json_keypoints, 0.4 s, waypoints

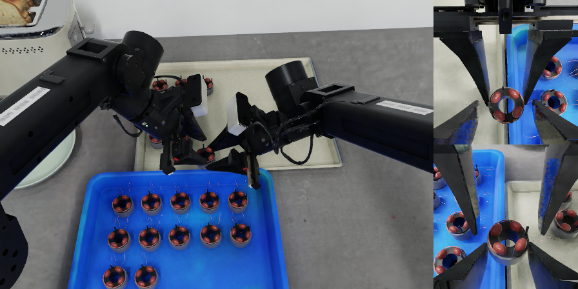R 437 -3 61, 2 83 -56, 100 -4 -2, 35. L 439 17 87, -4 -61 -79, -100 4 2, 47. Camera 74 14 604, 58 -4 -81, -7 -100 0
{"right": {"points": [434.5, -102.9, 128.0, 409.3, -2.3, 61.7, 464.4, -4.3, 60.6]}, "left": {"points": [444.0, 89.5, 182.3, 405.5, 17.8, 87.9, 472.8, 15.4, 86.3]}}

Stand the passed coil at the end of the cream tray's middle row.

{"right": {"points": [437.7, -118.1, 130.1, 420.6, -17.2, 64.4, 460.3, -18.7, 63.7]}, "left": {"points": [442.4, 100.0, 184.9, 403.4, 28.7, 90.3, 471.0, 26.4, 88.4]}}
